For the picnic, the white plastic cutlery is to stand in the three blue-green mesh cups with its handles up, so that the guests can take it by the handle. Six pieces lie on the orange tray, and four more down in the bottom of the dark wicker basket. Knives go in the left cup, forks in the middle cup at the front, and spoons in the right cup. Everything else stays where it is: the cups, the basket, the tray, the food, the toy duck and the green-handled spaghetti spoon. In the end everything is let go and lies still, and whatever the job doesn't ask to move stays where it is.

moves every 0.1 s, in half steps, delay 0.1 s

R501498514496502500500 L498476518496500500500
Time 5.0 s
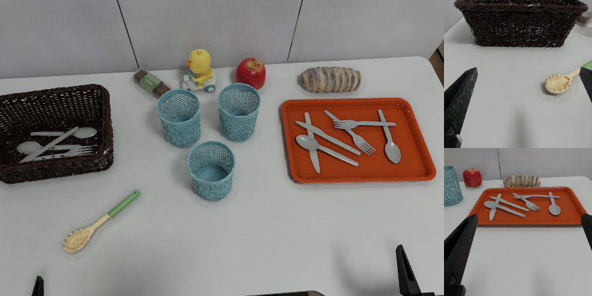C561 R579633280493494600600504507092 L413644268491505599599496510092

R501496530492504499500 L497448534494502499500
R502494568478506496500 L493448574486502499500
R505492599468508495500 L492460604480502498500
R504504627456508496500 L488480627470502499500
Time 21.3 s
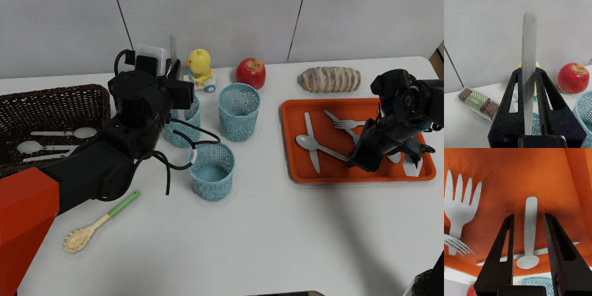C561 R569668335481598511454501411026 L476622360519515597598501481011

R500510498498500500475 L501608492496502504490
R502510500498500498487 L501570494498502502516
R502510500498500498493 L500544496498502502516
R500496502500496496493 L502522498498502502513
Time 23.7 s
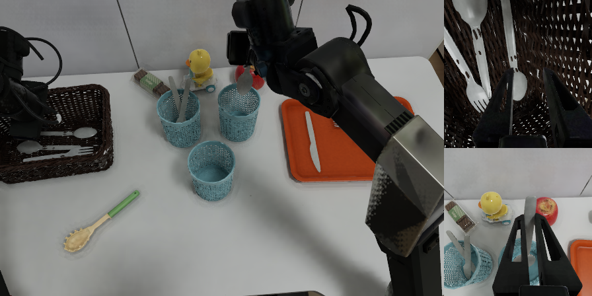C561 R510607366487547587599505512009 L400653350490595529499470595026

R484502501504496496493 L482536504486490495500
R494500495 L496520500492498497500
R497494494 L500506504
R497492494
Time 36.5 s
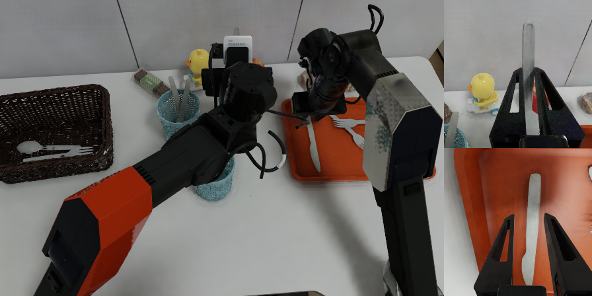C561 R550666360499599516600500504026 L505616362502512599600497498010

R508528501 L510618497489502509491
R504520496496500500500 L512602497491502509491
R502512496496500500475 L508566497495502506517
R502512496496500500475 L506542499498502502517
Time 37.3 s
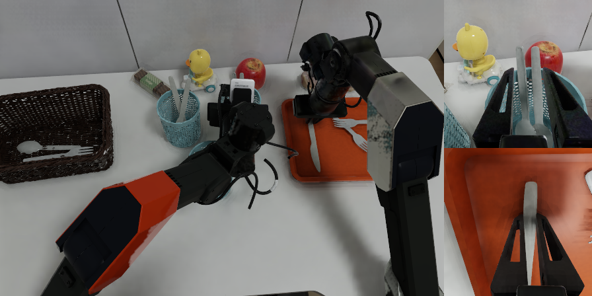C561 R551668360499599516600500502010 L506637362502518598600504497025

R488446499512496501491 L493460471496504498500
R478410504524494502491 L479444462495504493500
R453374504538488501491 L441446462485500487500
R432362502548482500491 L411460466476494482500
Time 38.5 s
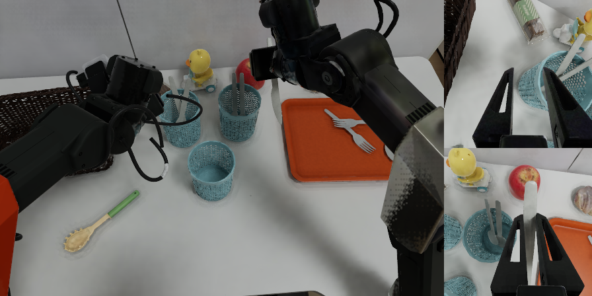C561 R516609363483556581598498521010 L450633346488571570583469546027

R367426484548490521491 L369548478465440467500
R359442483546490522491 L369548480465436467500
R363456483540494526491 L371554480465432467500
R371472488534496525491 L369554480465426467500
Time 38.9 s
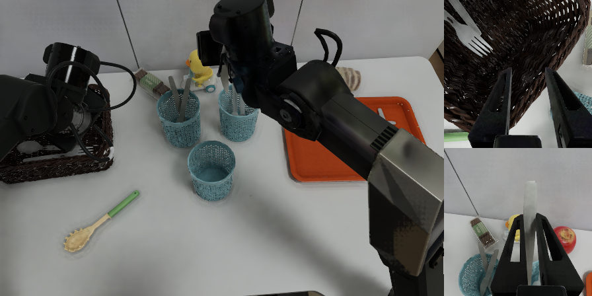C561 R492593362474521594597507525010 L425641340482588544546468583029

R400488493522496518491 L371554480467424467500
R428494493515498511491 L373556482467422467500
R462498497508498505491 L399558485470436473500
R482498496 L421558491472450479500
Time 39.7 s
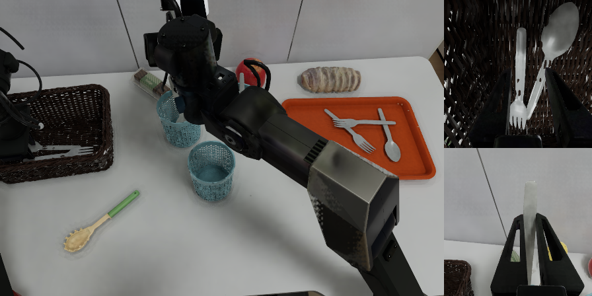C561 R478591361472507596595513526010 L396659335492600503479495598029

R496496496 L504502500
R496498496 L504502500
L504502500
L504502502
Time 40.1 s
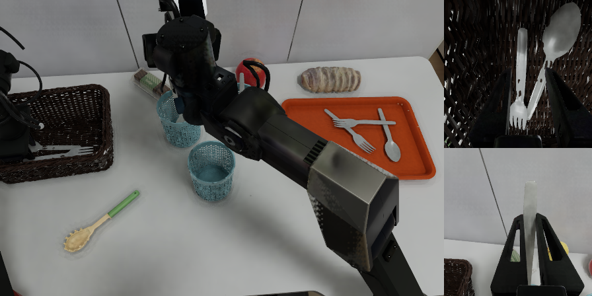C561 R477591361472507596595513527010 L396658335492600503479496598029

hold
hold
hold
hold
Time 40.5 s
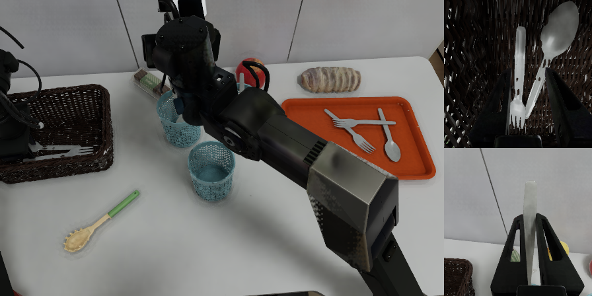C561 R477591361472507596595513527010 L396658335493600503479495598029

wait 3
R500516502498500498491 L500510498498502496500
R498530502496500498491 L500520498495504491500
R496566502493502493491 L498532498491506491500
R492588501491500489491 L496538498491504489500
R490610499489500487491 L496532498493502493500
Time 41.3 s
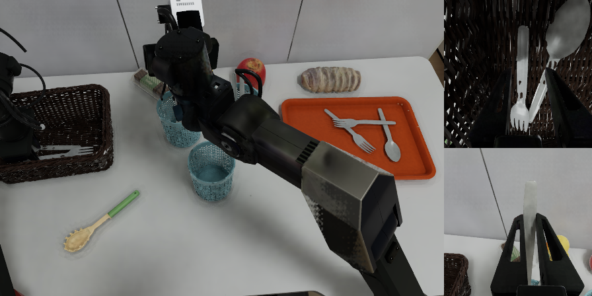C561 R476602361472511595596510527010 L397664335500600499482501598029

R490616501489500487491 L496520498
R490614501489500487491 L496508500498502500471
R490614503489500485491 L498502500498502500471
R490602503491500487491 L498504500500500500484
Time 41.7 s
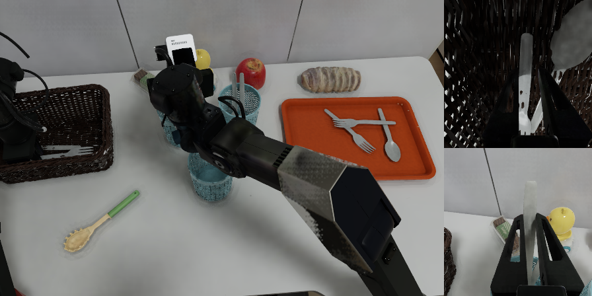C561 R474621361473519594596504527010 L397666335500600497482503598010

R492588501493502489491 L498504500500500500491
R496558502495502493517 L498488500504500500491
R496538500496500496517 L496472500508500501491
R498518502498500498513 L498434502520500504491
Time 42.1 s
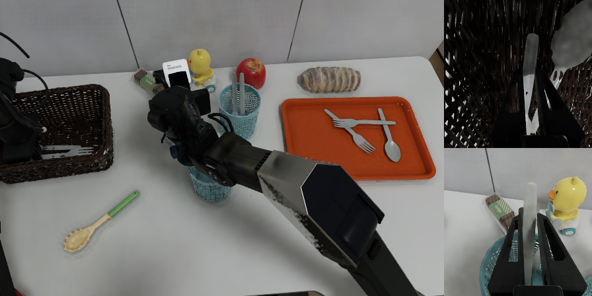C561 R473633362475523594597500526024 L397665335500600498482502598010

R500510500 L496398504531500507491
R501494494 L512378503539510512491
R503480488 L526376500539520514491
R520460478496498502500 L565388496534542521491
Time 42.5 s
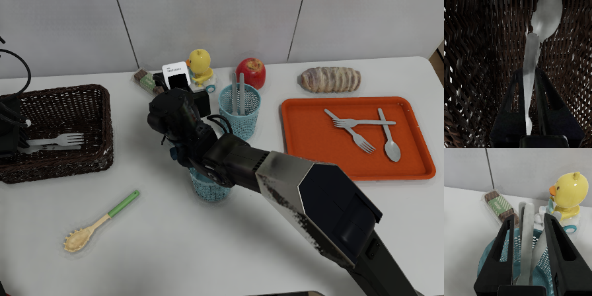C561 R473634361475525594596499526026 L399645335495598519488480597010

R537440469493498505500 L589400498531558531491
R578446477483506510500 L615410495531568535491
R612460488473512514500 L621412493531572535491
R644478505464522515500 L627422490531572537491
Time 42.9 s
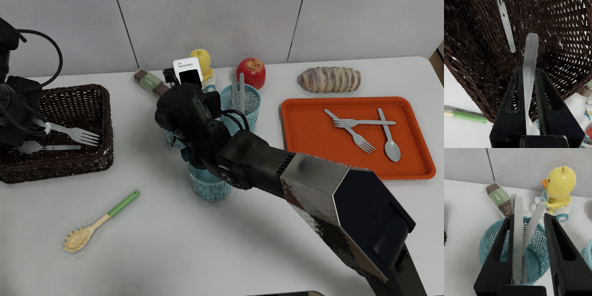C561 R483629355474536590597506525026 L418627335488590543538464585010

R660484513462530519500 L629430492535572537491
R662490513462536521500 L640448489537572540491
R662494513460540522500 L642458487539570540491
R660500513460544524500 L650470484539566540491
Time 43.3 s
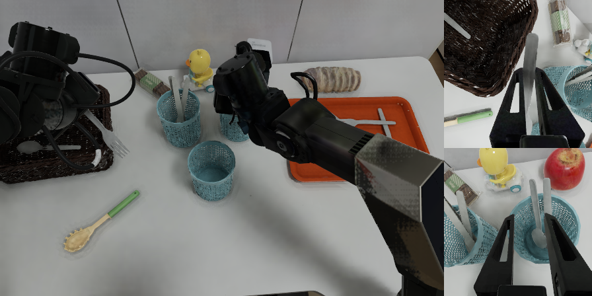C561 R512631356487560579598522500026 L444616335493572569583466545010

R659502517461550527500 L648474486541560538491
R655518516461554527500 L650478484541554536491
R651534516461556527500 L648476484541548534491
R649550514461560527500 L642478485540540528491
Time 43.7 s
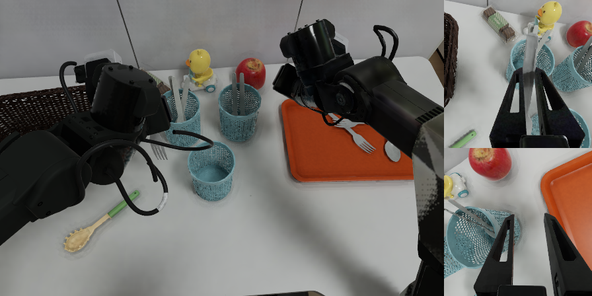C561 R540634357497579562585534460026 L473610333506549587599485501010

R649562514461562527500 L632480488538532524491
R647568514463566529500 L595494493524520518491
R647568514463570529500 L565498494515512511491
R646570511463570531500 L526496498510504505491
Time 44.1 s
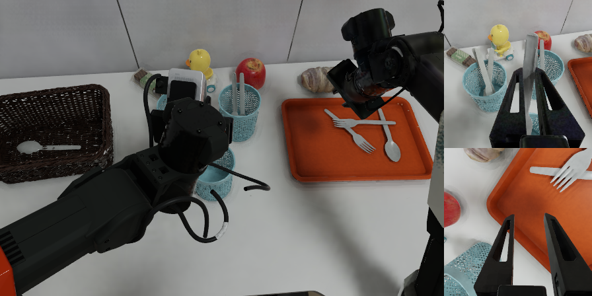C561 R567645358501592539551533421026 L493608332516533593599500483010

R645572513463572531500 L508494499
R623576511466560525500
R597580511468548521500 L498496498
R558568507477528514500 L498496498
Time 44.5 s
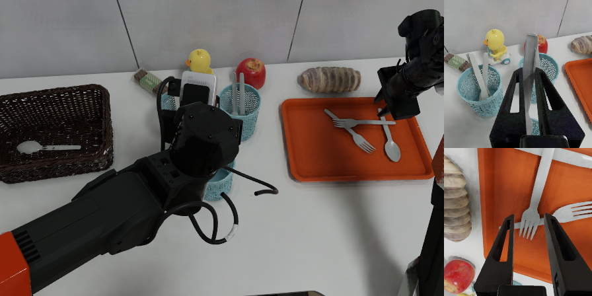C561 R589656359495598518509518402026 L495607332516531594599500483010

R529554509485512507500 L498496498
R510532503492506503500
R504514502
R504504500
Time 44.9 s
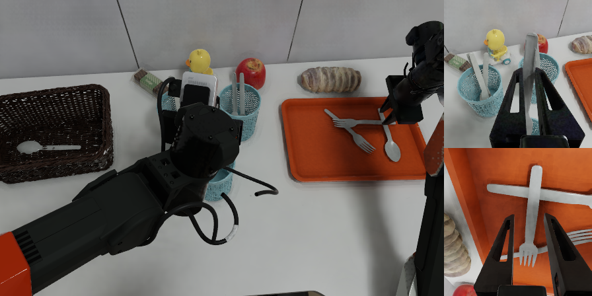C561 R592663360493599512504512401026 L495608332516531594599500483009

hold
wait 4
R496510500498502500500 L500514498
R494518497496502500500 L500528496
R493530493492502499500 L501564492498502502491
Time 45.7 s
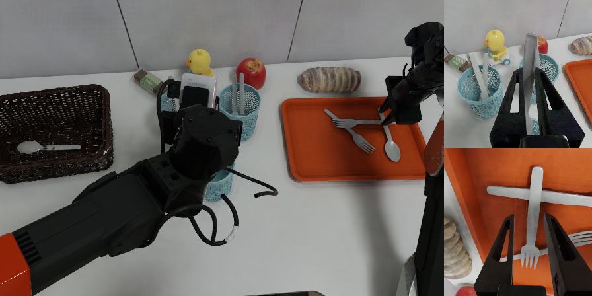C561 R592664360493599511502511401026 L495609331516531594599500483010

R491536493492504501500 L499588490
R492530495494502501500 L499606488498504502491
R494520495 L499608486
R496514498496500500475 L499594488498504502491
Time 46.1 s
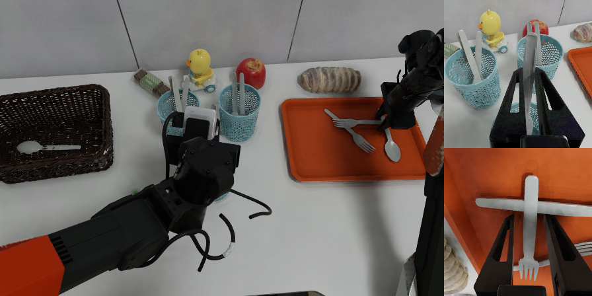C561 R592668359493599509500509400026 L494625329518529594598499481009

R496512498496500500475 L499582490496504504491
R496512500498498500487 L498554496498502504517
R496512502498498500491 L500534498498500502517
R494498499500496498491 L502516498498500500514
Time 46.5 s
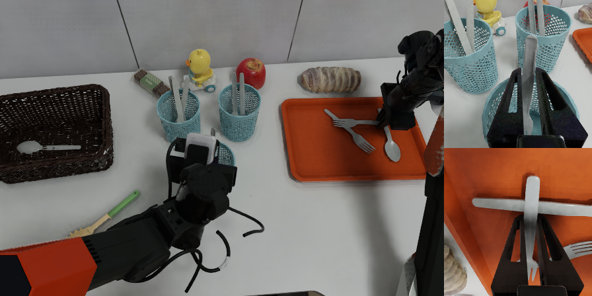C561 R592668359493599508499508400010 L494636328519530593598500480023

R490484499504494498491 L502510500
R467454491513480493491 L501494494
R447424483521468486491 L497480486500502500500
R416396472532450481491 L484460478497506510500
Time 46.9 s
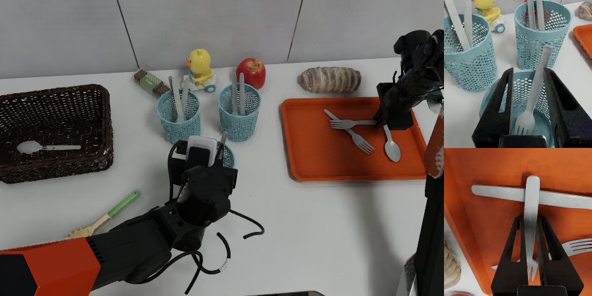C561 R587665358496599512511513401010 L494636327519532593598501479026

R397384464540438478491 L470440475496508518500
R385384457540434478491 L442444493492512539500
R384382455542434478491 L417458508487514559500
R386386455542434478491 L393476524478514568500
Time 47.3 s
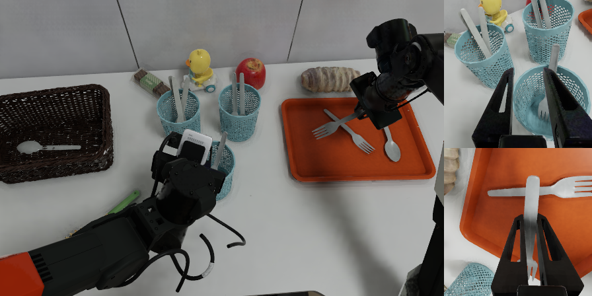C561 R567646353501593536554530421010 L484628324517543589591529469026

R384390453542436478491 L387482530473516570500
R384392455544438480491 L378500535468518567500
R384396453544438482491 L376516535462520563500
R386396453542442482491 L370540538454524558500
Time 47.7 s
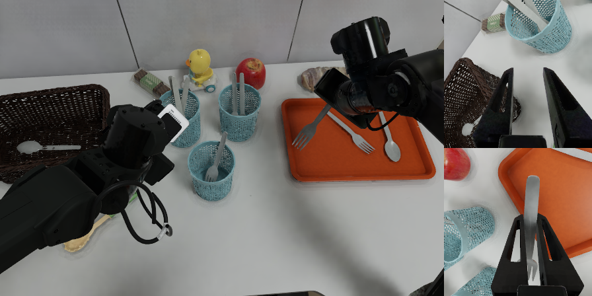C561 R545628346494580559586534462010 L462627329503566575560559446026

R386398453542444484491 L366562540449528554500
R380404453545446486491 L360572539444528541500
R378412453547448488491 L360574537443530533500
R372432446549448488491 L360572537444532519500
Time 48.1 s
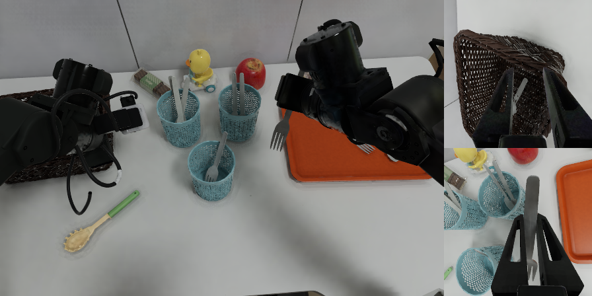C561 R523610339478561576596528506010 L436640335493588547521547414026

R369454444549450486491 L364574536445532507500
R375472442545456488491 L385574532454524498500
R381480445543462492491 L409574528461518492500
R415488458531474495491 L448558515472510493500
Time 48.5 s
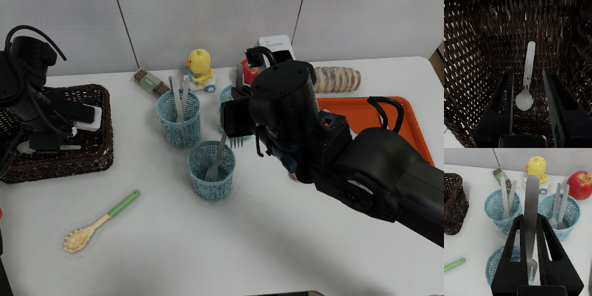C561 R498602330458536583590512541010 L414653340498599516499516401026

R444496471518484498491 L475544512484502497500
R475500488508494499491 L496520502492502497500
R492504495 L500504502
hold
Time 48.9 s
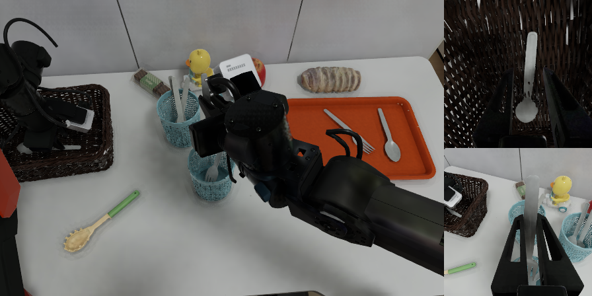C561 R491601327452529583587508548010 L411659341499600509497509400026

hold
hold
hold
hold
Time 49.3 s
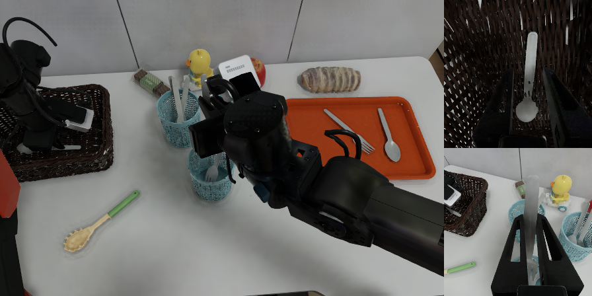C561 R491602327452530583588508548010 L411659341500600509497509400026

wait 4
R500516498 L500510500498500500500
R500534496 L500520500496502500500
R503574492498498498491 L500534498492502501500
R503600490500496498491 L500542498492502501500
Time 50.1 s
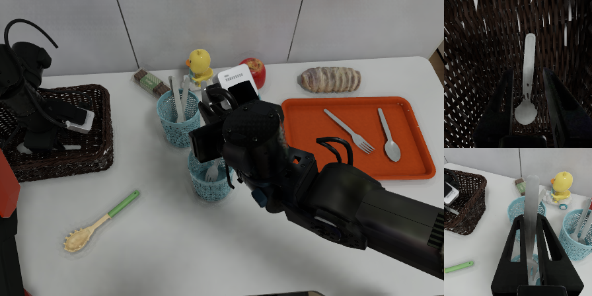C561 R491608327452528583587508548010 L411661341500600507497507400026

R505620488 L502536498492502499500
R505626486496496496491 L500522498
R503612490496496496491 L500510500498500500474
R503600492496498496491 L500504500500500500474
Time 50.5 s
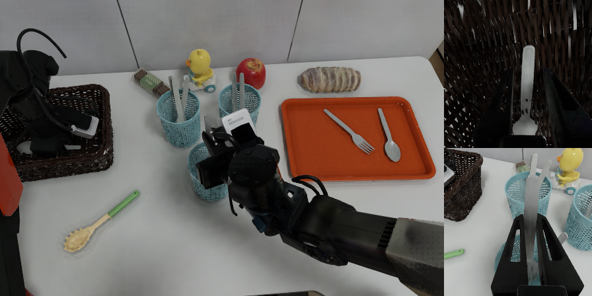C561 R492628325450528582586507550010 L411666340500600503496503400013

R498566496496498496517 L500504502500500500487
R498546496496498496517 L500504502500500500492
R498520500498500500514 L500488502504500500492
R500512500 L500470500508500501492
